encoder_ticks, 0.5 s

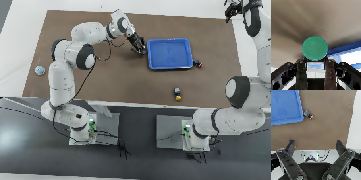R joints -10 -5 3 -85 -1 77 -5, 495 -464 431, -7 -2 -100, -2 -100 2, 88. L joints -15 37 -16 -92 -37 116 -60, 539 1 39, -37 -58 -72, 83 -56 3, 33. Camera -152 28 1127, 33 1 -94, 6 -100 1
1934,1996,2078,1082,2031,2927,1993,88,1873,2467,1866,1003,1624,3363,1370,33

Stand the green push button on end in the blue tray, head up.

1934,1996,2078,1082,2031,2927,1993,88,1807,2387,1839,1013,1705,3476,1462,0
